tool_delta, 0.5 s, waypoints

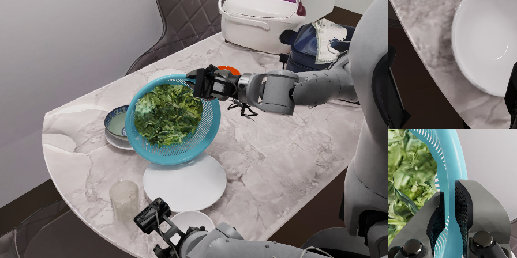R -11 614 894, -89 15 43, 18 -76 63, 7. L -32 780 509, -29 74 60, 72 -24 65, 71. Camera 875, 0 66 75, 100 0 0

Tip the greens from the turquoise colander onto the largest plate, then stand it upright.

R524472467487509484493 L500500500500500500501
